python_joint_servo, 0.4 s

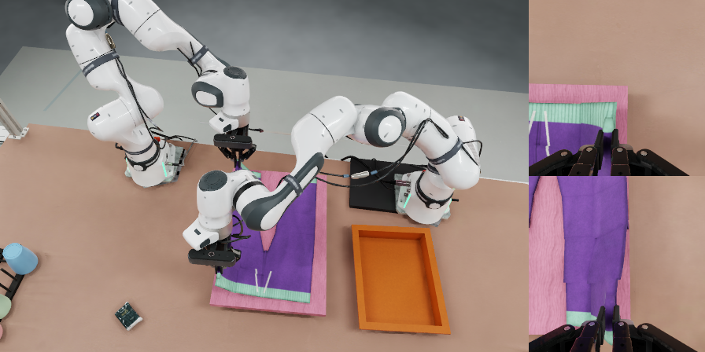R joints 47 -34 51 -159 17 136 78, 16 -164 182, 23 1 -97, 7 -100 1, 11. L joints -92 56 49 -67 -29 117 -55, 415 -141 187, 24 0 -97, 8 -100 2, 12. Camera 854 64 1334, -57 -9 -82, -16 99 0
right.servo_j([0.825, -0.586, 0.891, -2.782, 0.297, 2.367, 1.353])
right.gripper.move(0.011)
left.servo_j([-1.612, 0.979, 0.854, -1.173, -0.508, 2.035, -0.954])
left.gripper.move(0.012)

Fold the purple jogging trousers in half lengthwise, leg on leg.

right.servo_j([0.388, -0.207, 1.237, -2.255, -0.076, 1.920, 1.540])
right.gripper.move(0.000)
left.servo_j([-1.886, 0.525, 0.968, -1.890, -0.534, 2.539, -0.776])
left.gripper.move(0.000)
